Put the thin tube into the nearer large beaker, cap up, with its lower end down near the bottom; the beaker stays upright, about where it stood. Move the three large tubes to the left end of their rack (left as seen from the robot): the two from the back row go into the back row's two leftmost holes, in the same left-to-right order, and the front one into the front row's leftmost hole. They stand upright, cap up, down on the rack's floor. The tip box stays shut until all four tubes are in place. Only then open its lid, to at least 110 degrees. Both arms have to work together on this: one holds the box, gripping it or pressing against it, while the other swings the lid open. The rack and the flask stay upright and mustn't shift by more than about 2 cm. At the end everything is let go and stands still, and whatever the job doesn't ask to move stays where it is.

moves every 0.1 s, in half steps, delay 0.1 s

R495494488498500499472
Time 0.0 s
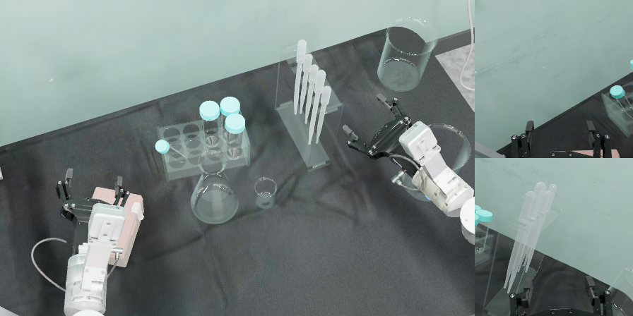C559 R551730411440507580573462558071e636711294 L441726376493504600593537505070e453709233

R488486477497500497472
R476470450495500494482
R465456430494500492495
R439448422490498491500
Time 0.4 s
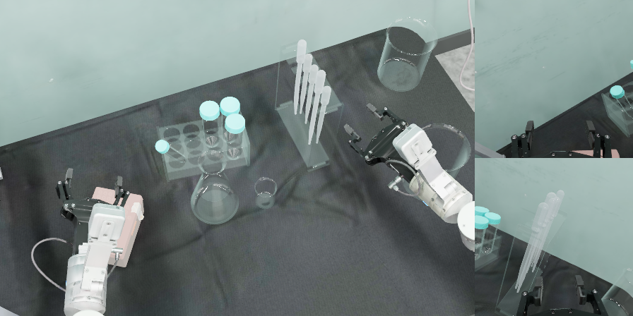C559 R548726405441512580572462558043e637711292 L441726376493504600593537505070e453709233

R419446424489500488500
R398446438491498489500
R385446453490498491500
R377454472490500493500
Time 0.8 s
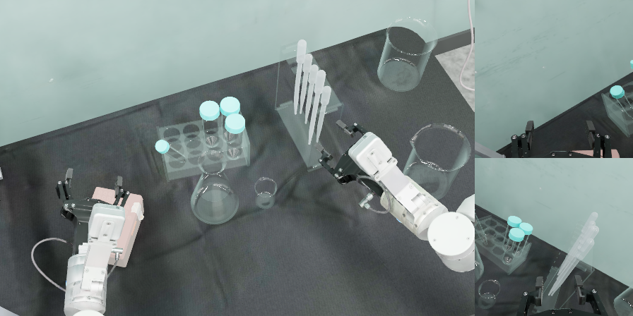C559 R532718391444525579568460561042e632712293 L441726376493504600593537505070e453709233

R369460477492498493500
R367474489490498491500
R367484496488500490500
R367490502488500490500
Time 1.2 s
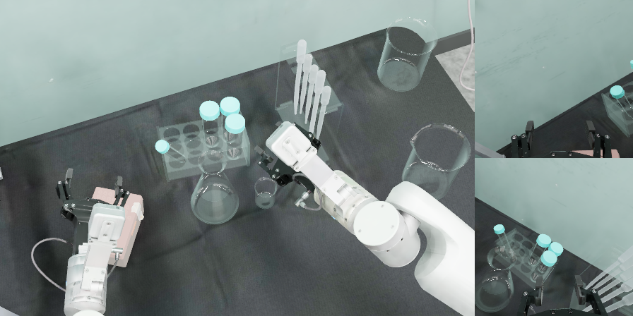C559 R505714388448538576565460564042e606713303 L441726376493504600593537505070e453709233

R369496503488498490500
R372504506489500488500
R374510508488500486500
R388526509489500488500e394430530
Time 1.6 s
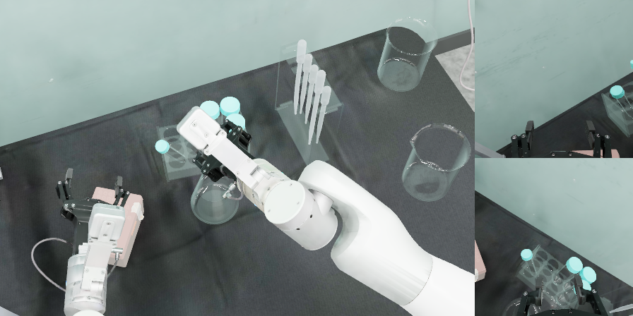C559 R480717389452550572562460568042e583705310 L441726376493504600593537505070e453709233

R404536512491500489500e427410552
R441532515495500490500
R470508522503500490500
R488500513
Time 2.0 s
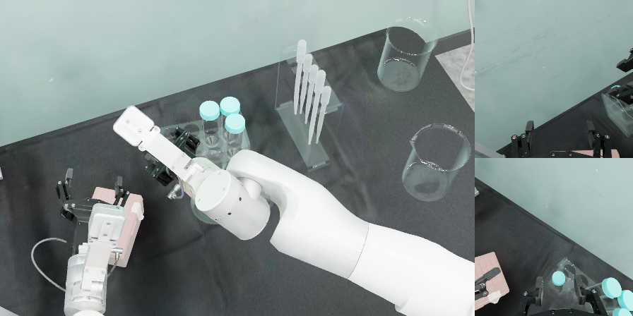C559 R466724390454557568560463571042e570694317 L441726376493504600593537505070e453709233

R497492510
R499496502
hold
hold
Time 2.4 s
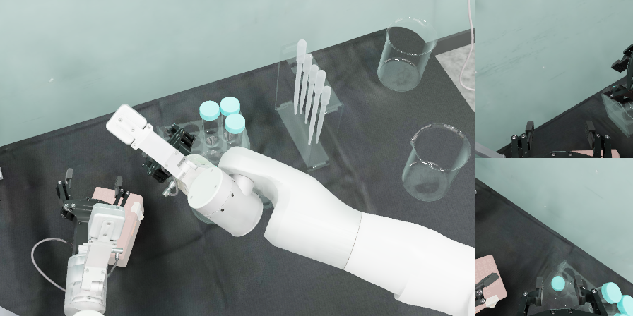C559 R465724391456557569559460570042e569689319 L441726376493504600593537505070e453709233

hold
R496520511
R497540524
R504540528
R505526523
R505514516
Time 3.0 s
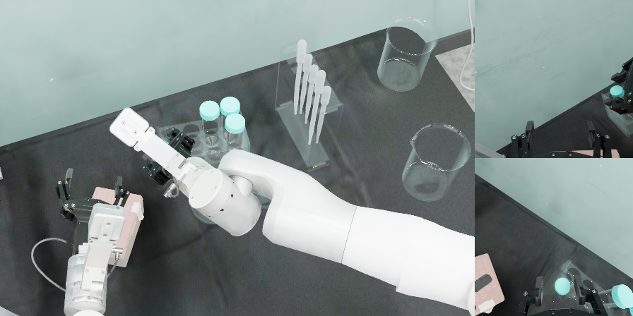C559 R465732395455557569559461571042e568686321 L441726376493504600593537505070e453709233

R504510508
R501504503
hold
R500502500502500501460
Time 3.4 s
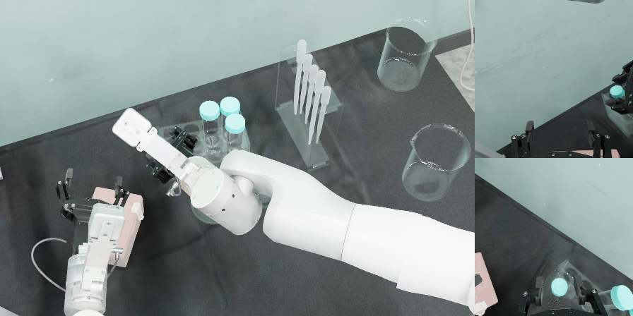C559 R466733396456557569559460570042e568685322 L441726376493504600593537505070e453709233

R500502500502500501460
R500502500500500500472
R500502500500500500481
R500502500500500500481
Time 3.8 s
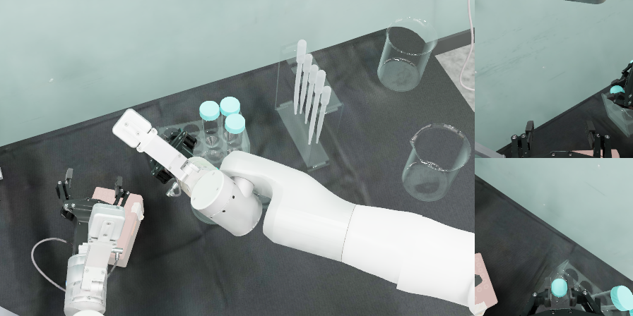C559 R465733396455556570559460570021e568685322 L441726376493504600593537505070e453709233

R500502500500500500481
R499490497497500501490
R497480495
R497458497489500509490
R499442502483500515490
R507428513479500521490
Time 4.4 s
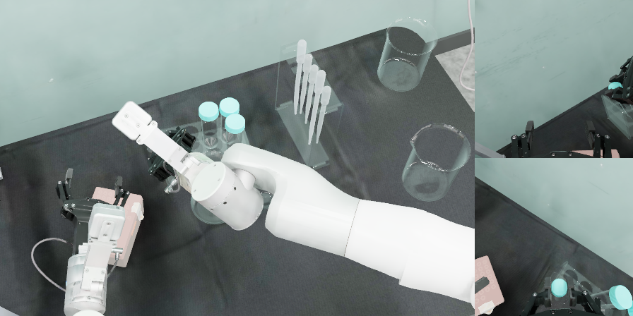C559 R465728395453558566560467572020e570684323 L441726376493504600593537505070e453709233

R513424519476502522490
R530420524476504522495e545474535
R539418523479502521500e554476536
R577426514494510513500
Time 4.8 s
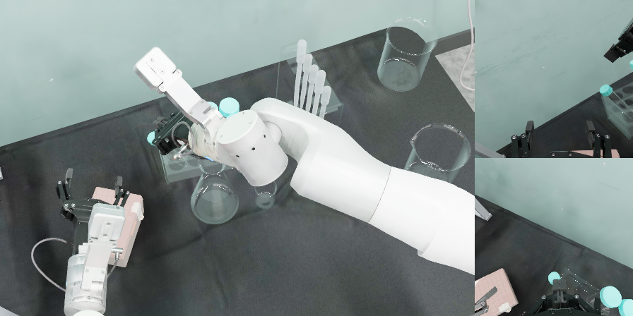C559 R469712397443562554565492576000e577681328 L441726376493504600593537505070e453709233

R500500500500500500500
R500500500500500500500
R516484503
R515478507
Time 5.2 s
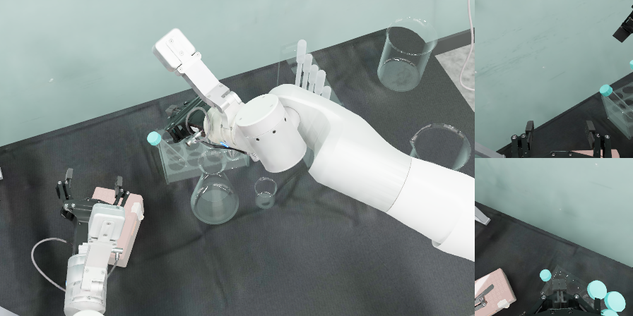C559 R473709398444561556567493574000e581681330 L441726376493504600593537505070e453709233

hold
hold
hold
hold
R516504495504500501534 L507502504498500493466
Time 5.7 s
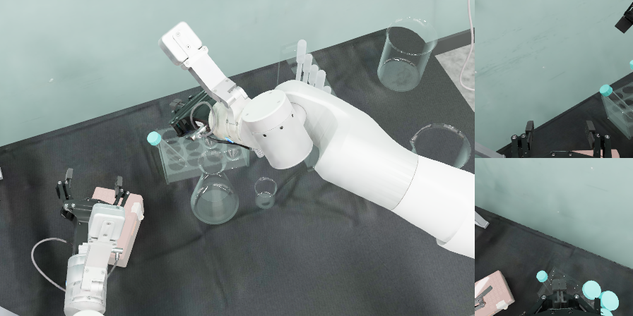C559 R474708398444561557567493574000e583682330 L441726376493504600593537505070e453709233

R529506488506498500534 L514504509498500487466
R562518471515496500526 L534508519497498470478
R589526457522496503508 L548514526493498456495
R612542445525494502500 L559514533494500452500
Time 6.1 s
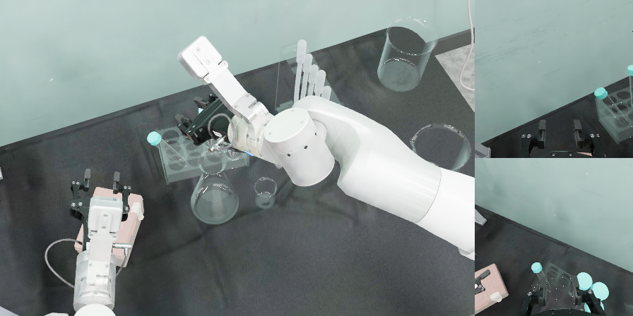C559 R482708394442555561566488574033e594687329 L445729379492509599597522506038e456711235

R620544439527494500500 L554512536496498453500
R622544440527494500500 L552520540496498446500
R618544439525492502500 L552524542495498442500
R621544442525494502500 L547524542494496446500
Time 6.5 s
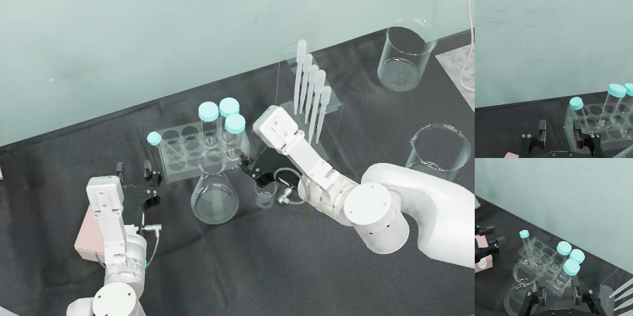C559 R505714383438539568564474572034e623694322 L457733386496515599598484507038e465716242

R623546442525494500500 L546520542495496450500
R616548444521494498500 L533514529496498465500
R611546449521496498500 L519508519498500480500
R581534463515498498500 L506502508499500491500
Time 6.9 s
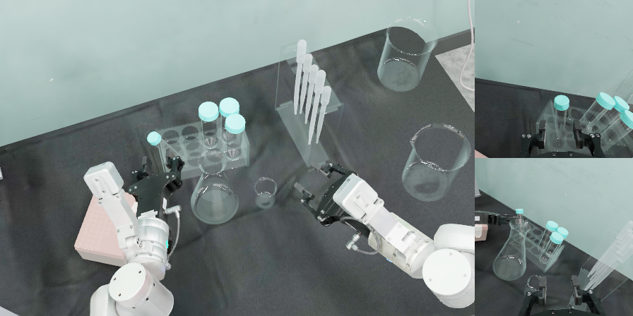C559 R530720372434521572561459568034e648689311 L465738393500520598588454509038e472718249

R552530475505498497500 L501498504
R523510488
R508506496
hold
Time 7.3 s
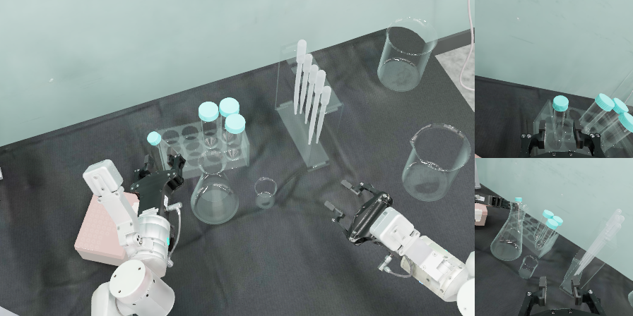C559 R537724369434521572560457567034e655685307 L465738393500520598588453509038e473718251

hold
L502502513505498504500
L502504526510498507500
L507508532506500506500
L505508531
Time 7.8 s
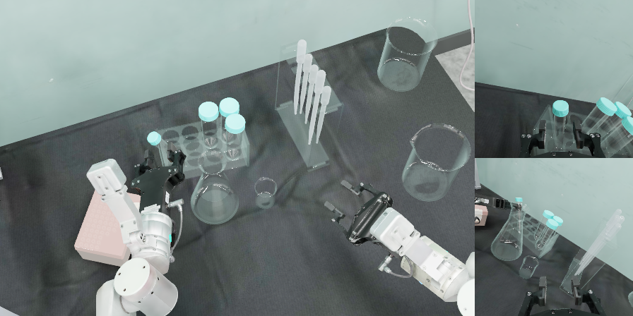C559 R537724369434520572560457567034e655685307 L465738396498516599589455509038e474718253

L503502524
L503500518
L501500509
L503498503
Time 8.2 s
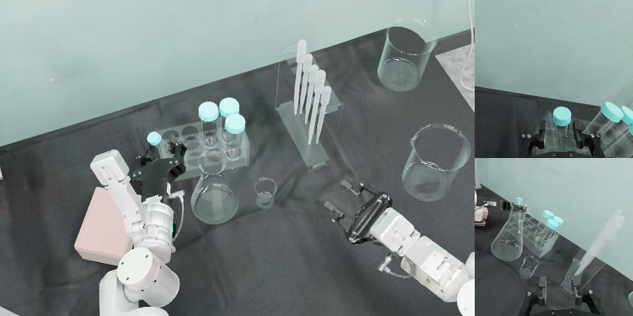C559 R537724369434520572560457567034e655685307 L465739401498516599589456509038e475716258

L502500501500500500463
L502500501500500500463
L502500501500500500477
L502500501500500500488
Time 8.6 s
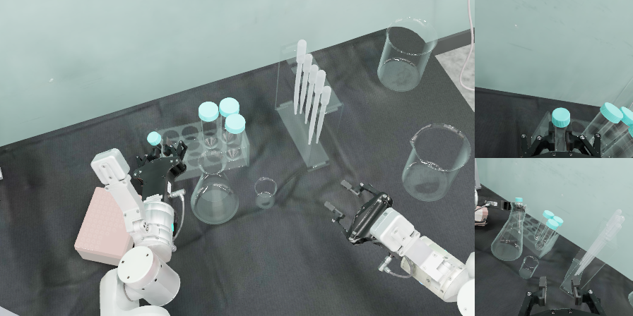C559 R537724369434520572560457567034e655685307 L465739401498516599589456509013e475716258

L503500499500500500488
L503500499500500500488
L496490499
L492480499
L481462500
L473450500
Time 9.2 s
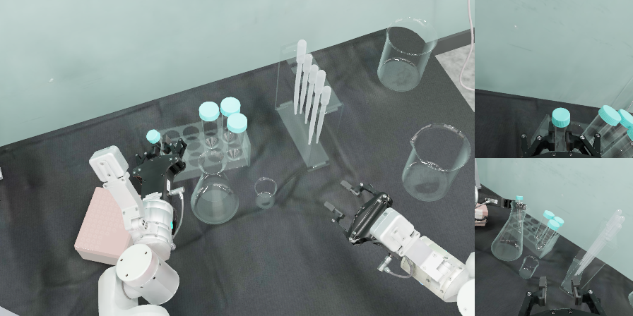C559 R537724369434520572560457567034e655685307 L465736401498516599589455509013e474716258

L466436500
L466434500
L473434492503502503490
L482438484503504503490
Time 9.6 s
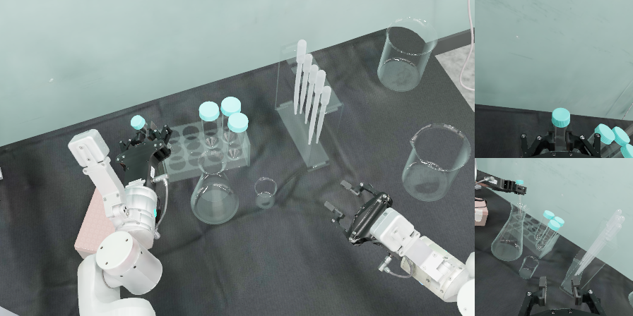C559 R537724369434520572560457567034e655685307 L460725401499516599589456508013e470715257

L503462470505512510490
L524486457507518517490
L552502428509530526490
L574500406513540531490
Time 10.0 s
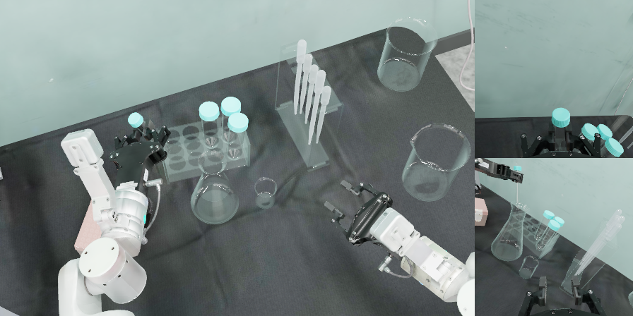C559 R537724369434520572560457567034e655685307 L464717392512510599594466492013e464714248

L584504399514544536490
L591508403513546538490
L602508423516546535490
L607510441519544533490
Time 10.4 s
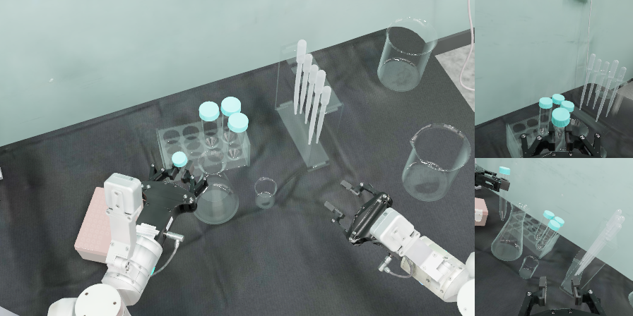C559 R537724369434520572560457567034e655685307 L483716374541505591591494459013e457712237

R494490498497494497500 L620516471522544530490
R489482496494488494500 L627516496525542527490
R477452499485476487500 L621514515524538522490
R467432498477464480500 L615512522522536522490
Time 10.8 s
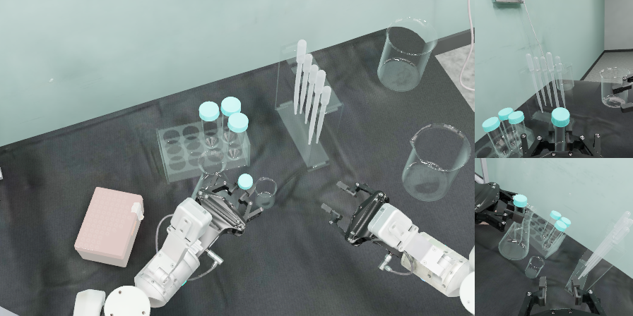C559 R534723366428531562550461577034e655681309 L508720371566501575573521435013e457711242

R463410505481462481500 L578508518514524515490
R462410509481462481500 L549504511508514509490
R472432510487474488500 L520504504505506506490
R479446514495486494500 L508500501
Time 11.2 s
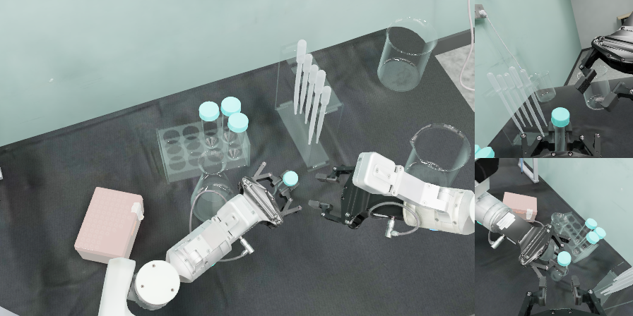C559 R527709366421549536523469592034e654674314 L520721374575501567563532429013e460711251

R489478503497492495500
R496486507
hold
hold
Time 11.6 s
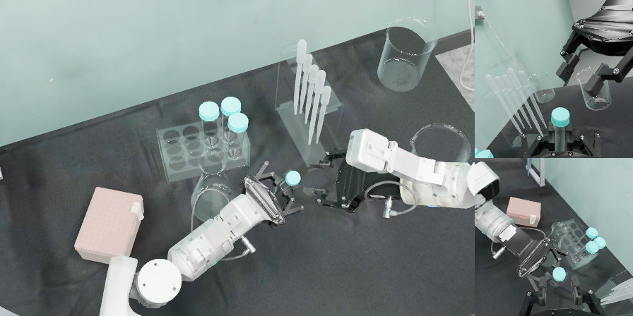C559 R525706366421551533519470593034e652673318 L520721374575502567563532429013e460711252

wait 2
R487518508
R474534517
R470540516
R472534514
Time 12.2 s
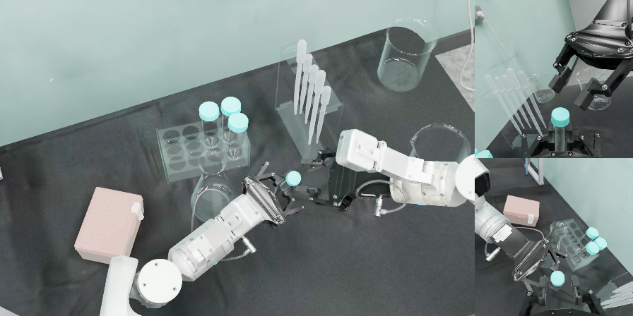C559 R521711369421551533519469593034e649675319 L520721373575502566563532429013e460711252

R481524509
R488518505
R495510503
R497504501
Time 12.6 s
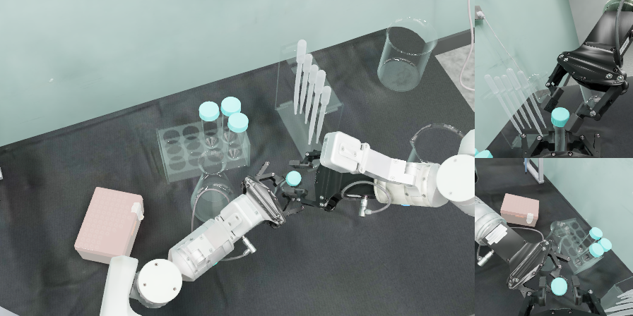C559 R519715371421551533519470593034e646677321 L520721373575502566563532429013e460711252

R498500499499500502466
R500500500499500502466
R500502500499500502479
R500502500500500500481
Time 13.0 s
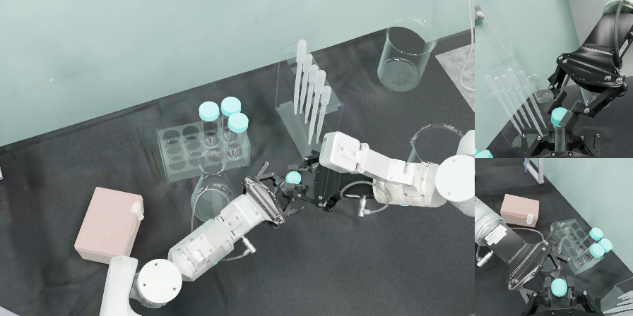C559 R518715371420551533519470593020e645678321 L520721373575502566562532429013e460711252

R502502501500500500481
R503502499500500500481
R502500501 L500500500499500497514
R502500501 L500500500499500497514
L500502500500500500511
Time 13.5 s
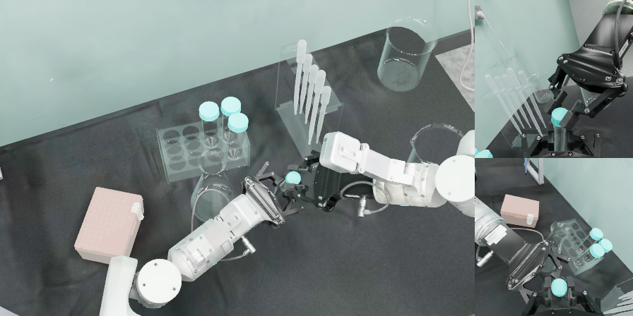C559 R518715371420550533519470593020e645678321 L520721373575501566563532429019e460711252

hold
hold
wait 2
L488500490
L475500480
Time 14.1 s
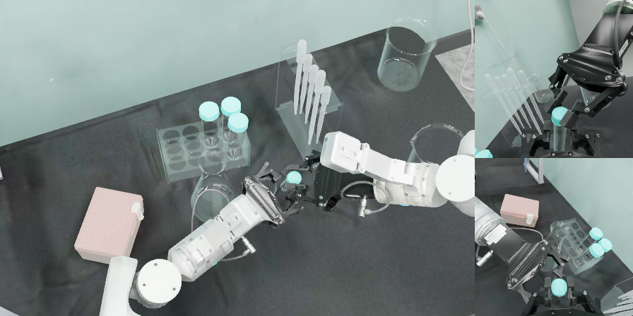C559 R518715371420551533519470593020e646677321 L519721373575501566562532429025e460711251

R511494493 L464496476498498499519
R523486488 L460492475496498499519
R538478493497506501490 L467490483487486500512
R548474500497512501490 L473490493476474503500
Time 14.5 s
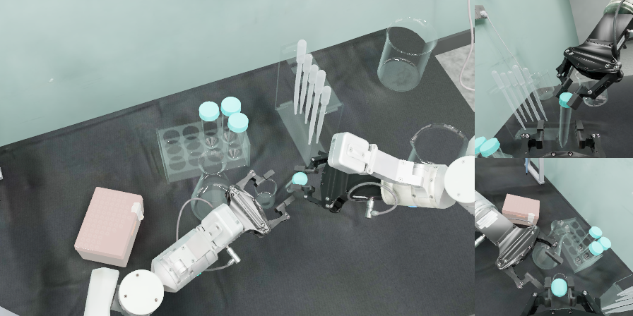C559 R522713370420550533520471593020e649676319 L513720369573503568565529430043e456710246

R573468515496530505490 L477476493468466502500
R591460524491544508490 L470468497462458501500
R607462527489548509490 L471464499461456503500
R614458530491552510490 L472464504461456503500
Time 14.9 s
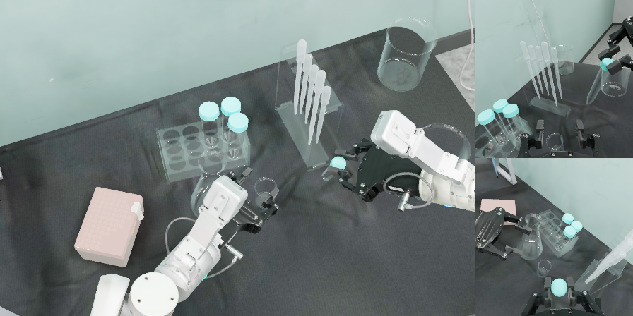C559 R540704374429548552548479585020e659669310 L505717369547529584585511449044e455710241

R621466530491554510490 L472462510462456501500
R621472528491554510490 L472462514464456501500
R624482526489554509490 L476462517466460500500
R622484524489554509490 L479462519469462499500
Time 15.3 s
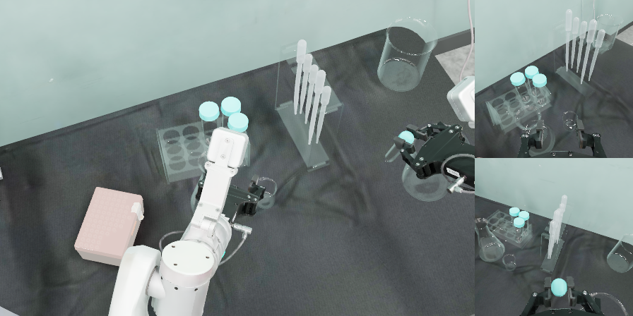C559 R565698381451548572579491560020e668659299 L497713371518555581597502478044e461711251

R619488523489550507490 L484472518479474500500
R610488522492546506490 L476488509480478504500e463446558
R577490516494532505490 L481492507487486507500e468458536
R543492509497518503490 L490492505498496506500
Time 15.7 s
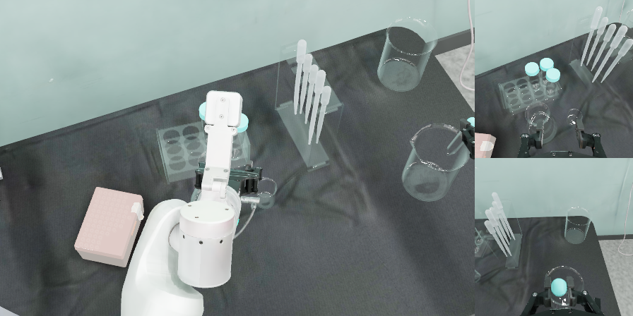C559 R586696385473552581595499532020e672651292 L495709373507564576600499492044e460706262

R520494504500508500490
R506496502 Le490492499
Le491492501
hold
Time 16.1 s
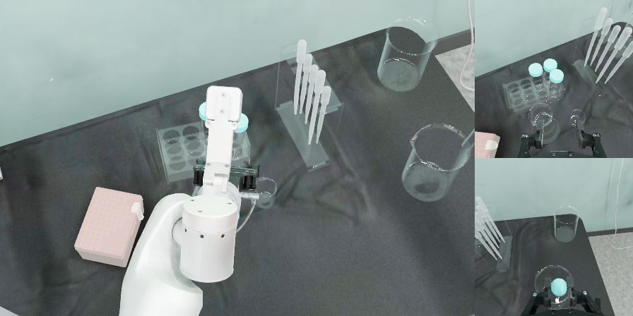C559 R588696385476552582596500529020e672650291 L495709373507564576600500492044e458704263

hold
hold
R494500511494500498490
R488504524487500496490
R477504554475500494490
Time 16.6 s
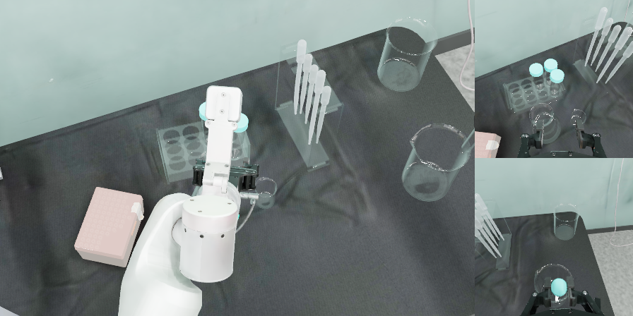C559 R588697387477557579596499529020e669654296 L495709373506564576600500492044e458703263

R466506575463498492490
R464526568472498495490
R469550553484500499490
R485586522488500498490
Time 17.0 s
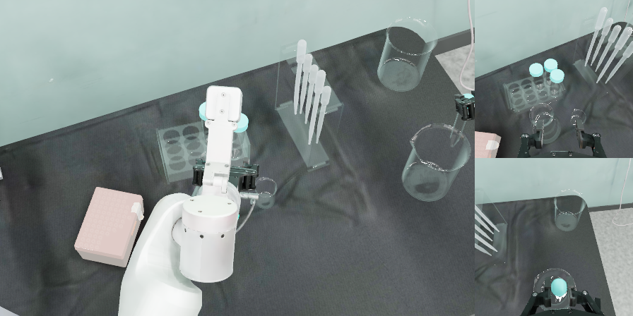C559 R583703399481573565596499529020e661667309 L495709373506564576600500492044e458703263

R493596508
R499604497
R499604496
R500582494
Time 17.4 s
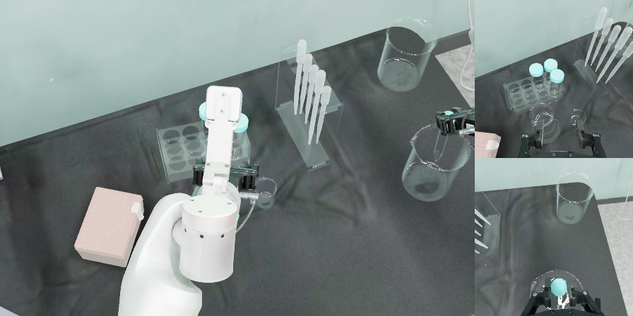C559 R582719401480574565596499529020e658671311 L495709373506564576600500492044e458703263

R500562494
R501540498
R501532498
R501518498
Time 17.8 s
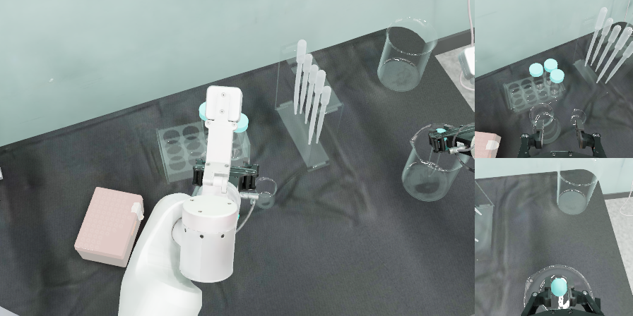C559 R582730401481574564596499529020e658674310 L495709373506564576600500492044e458703263

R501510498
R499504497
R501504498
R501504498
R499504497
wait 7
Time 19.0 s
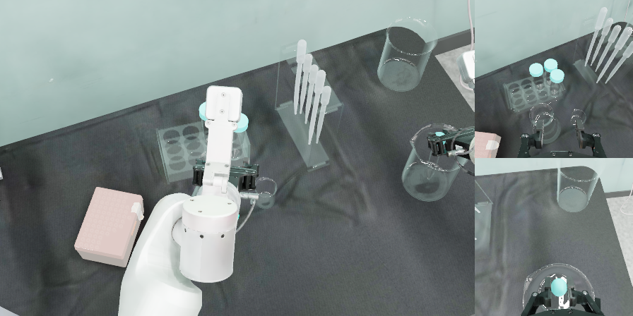C559 R582731401481575564596500529020e658674310 L495709373506564576600500492044e458703264

hold
R500500500500500500515 L500506513498498499500
R500500500500500500515 L502510526498494499500
R500482500500500500512 L506520554499488502500e506476540
R500466500 L510530574499484502500e514468557
R492446499504496499500 L509540591494478506500
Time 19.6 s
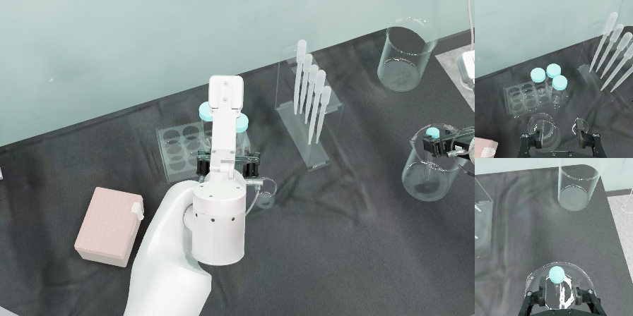C559 R582730400481575563596500529034e658674310 L495712381501564576600500498044e461701269

R485440495508494501500 L514546601487472507500
R446462470518482502500 L522546595484474503500
R414486448527472500500 L519542586485476502500e577438587
R389508425527466500500 L512528561489482503500e550442562
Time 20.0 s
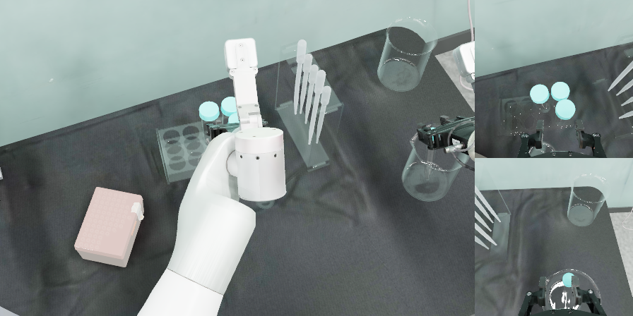C559 R572720395473566570592495540034e658674310 L498723402484572568598504519044e474694286

R382512421527464500500 L503512537494490505500
R384514422525464500500 L503504516
R389514425525466502500 L503502505
R421512446518476502500
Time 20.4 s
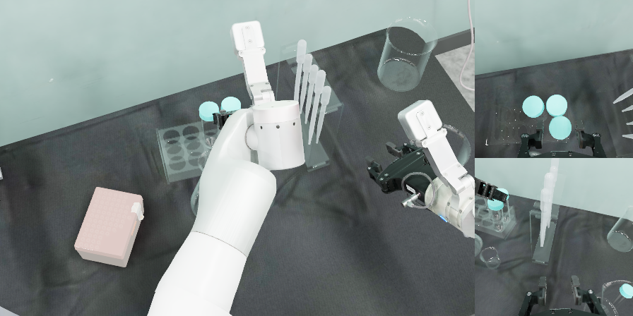C559 R549721382455550574579484559034e655679311 L498724406479573565597506524044e480687293

R449512463510484501500 Le492486506
R478506485504492499500 Le492486504
R494504494 L494498500
hold
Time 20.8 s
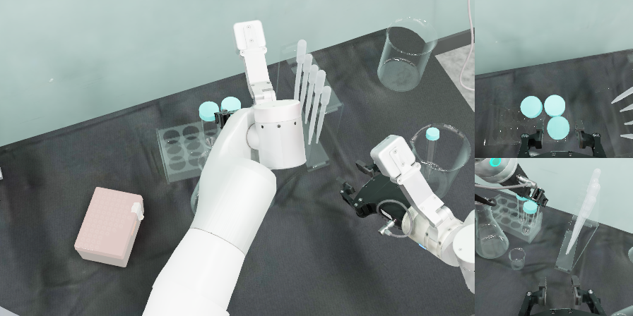C559 R542722377450546573575481563034e653682311 L498724407480573565597506524044e479686293

hold
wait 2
L499514504499500502500
L499528508
L500532506
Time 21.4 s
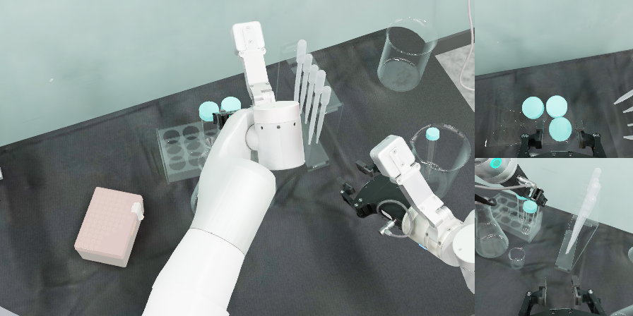C559 R542722377450546573575481563034e653682311 L498726407479573565597507524044e479686293

L501530503
L500524500
L503520499
L502510501e495492503
